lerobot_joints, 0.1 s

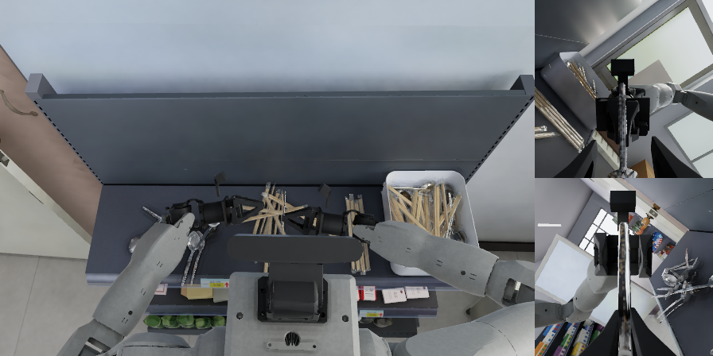R joints -41 -57 82 110 -102 -6 36, 412 0 222, 10 99 8, 57 0 -82, 9. L joints -4 40 -18 -110 78 41 41, 437 73 243, 13 -99 9, -57 0 82, 44. Camera -48 19 1330, 46 3 -89, 2 -100 -2
{"right_j1.pos": -41.3, "right_j2.pos": -57.0, "right_j3.pos": 81.5, "right_j4.pos": 110.4, "right_j5.pos": -102.0, "right_j6.pos": -6.4, "right_j7.pos": 35.5, "right_grip.pos": 10, "left_j1.pos": -3.5, "left_j2.pos": 39.9, "left_j3.pos": -18.4, "left_j4.pos": -109.7, "left_j5.pos": 77.9, "left_j6.pos": 41.4, "left_j7.pos": 41.4, "left_grip.pos": 49}

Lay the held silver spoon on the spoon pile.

{"right_j1.pos": -41.3, "right_j2.pos": -57.1, "right_j3.pos": 81.4, "right_j4.pos": 110.5, "right_j5.pos": -101.8, "right_j6.pos": -6.1, "right_j7.pos": 35.2, "right_grip.pos": 0, "left_j1.pos": -2.3, "left_j2.pos": 40.4, "left_j3.pos": -19.8, "left_j4.pos": -109.6, "left_j5.pos": 79.4, "left_j6.pos": 39.7, "left_j7.pos": 40.6, "left_grip.pos": 50}
